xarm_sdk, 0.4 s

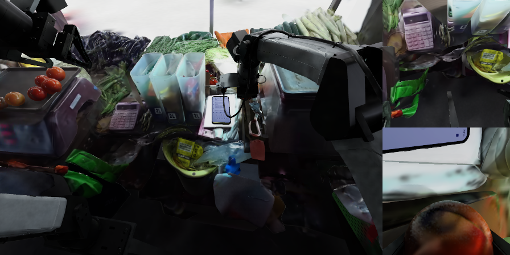R 523 -76 139, 41 -11 -91, 91 5 40, 53. L 272 348 402, 46 -2 -89, -3 -100 1, 98. Camera -14 18 566, 62 16 -77, 16 -98 -8
right.set_servo_cartesian([523.1, -75.7, 138.7, 156.1, 6.9, 90.3])
right.set_gripper_position(462)
left.set_servo_cartesian([271.8, 348.4, 401.6, 179.4, -27.2, -1.2])
left.set_gripper_position(850)

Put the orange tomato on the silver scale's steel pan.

right.set_servo_cartesian([514.6, -71.4, 194.2, 151.5, 4.9, 89.2])
right.set_gripper_position(442)
left.set_servo_cartesian([271.8, 348.4, 401.7, 179.4, -27.2, -1.2])
